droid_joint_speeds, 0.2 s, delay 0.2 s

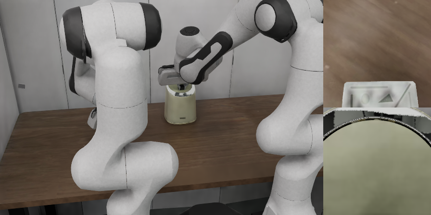R joints -13 8 29 -129 -25 153 85, 570 -96 151, 34 -4 -94, -8 -100 2, 0. L joints -9 -2 8 -151 45 163 -31, 468 225 88, 32 20 -93, 54 -84 0, 41. Camera -704 366 782, 84 -25 -47, -28 -96 0

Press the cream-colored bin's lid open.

[-0.04, -0.54, 0.08, -0.30, 0.62, -0.10, -0.46, 1.00, -0.25, -0.47, -0.09, 0.09, -0.62, -0.53, 0.59, 0.52]
